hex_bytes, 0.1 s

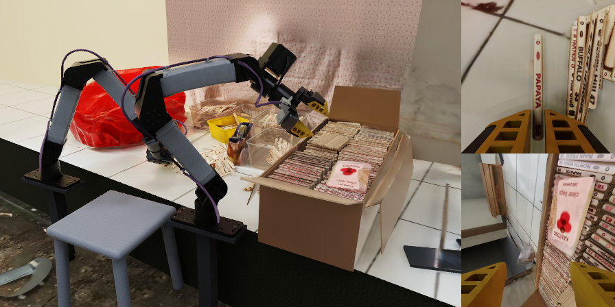R 216 308 945, 79 54 -29, -51 84 17, 56. L -242 601 1371, 14 75 65, 98 1 -21, 8. Camera 614, 0 38 92, 100 0 0

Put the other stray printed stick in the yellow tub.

8008008008008008006498328067D97EA811811FFF
